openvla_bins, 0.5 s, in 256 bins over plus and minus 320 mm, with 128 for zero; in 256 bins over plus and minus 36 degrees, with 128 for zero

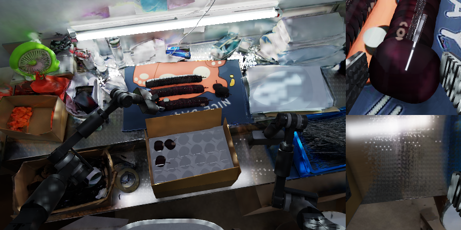R 425 152 1205, 2 47 88, 100 -2 -1, 80. L -71 -55 1300, 64 12 76, 44 76 -49, 58. Camera 1314, -2 -47 -88

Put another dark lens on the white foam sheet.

128 128 128 128 128 128 255 139 134 70 145 121 152 150
